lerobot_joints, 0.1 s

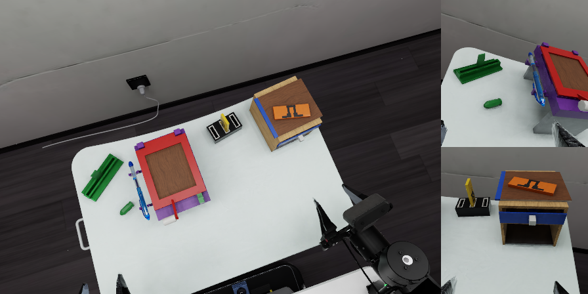R joints 15 23 4 0 5 2, 250 -256 169, 92 14 -37, 15 -99 -1, 72. L joints -7 13 4 -4 2 -18, 250 260 192, 93 -17 -33, -7 -95 29, 82. Camera 303 -3 807, 21 -9 -97, -34 -94 1
{"right_j1.pos": 15.3, "right_j2.pos": 22.9, "right_j3.pos": 3.5, "right_j4.pos": -0.4, "right_j5.pos": 4.9, "right_j6.pos": 2.3, "right_grip.pos": 82, "left_j1.pos": -7.5, "left_j2.pos": 13.5, "left_j3.pos": 4.3, "left_j4.pos": -4.1, "left_j5.pos": 2.3, "left_j6.pos": -17.9, "left_grip.pos": 93}

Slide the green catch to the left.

{"right_j1.pos": 19.6, "right_j2.pos": 48.5, "right_j3.pos": 12.8, "right_j4.pos": 11.2, "right_j5.pos": -6.0, "right_j6.pos": -8.3, "right_grip.pos": 43, "left_j1.pos": -17.6, "left_j2.pos": 32.1, "left_j3.pos": 13.2, "left_j4.pos": -2.2, "left_j5.pos": -4.0, "left_j6.pos": -44.9, "left_grip.pos": 73}
